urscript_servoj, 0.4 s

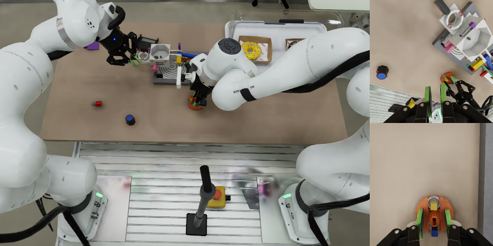R joints -32 17 76 -138 -13 153 -35, 362 -8 26, 1 26 -97, 100 -1 0, 38. L joints -3 -24 -8 -137 -33 117 -39, 418 216 201, -1 -43 -90, 71 -64 29, 18. Camera -208 25 1051, 42 1 -91, 2 -100 0
servoj([-0.5605, 0.3026, 1.3282, -2.4021, -0.2200, 2.6717, -0.6159]) # right
rq_move(145) # right
servoj([-0.0503, -0.4129, -0.1379, -2.3971, -0.5704, 2.0345, -0.6734]) # left
rq_move(201) # left

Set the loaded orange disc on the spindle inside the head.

servoj([-0.5509, 0.3044, 1.3210, -2.3951, -0.2333, 2.6608, -0.6023]) # right
rq_move(255) # right
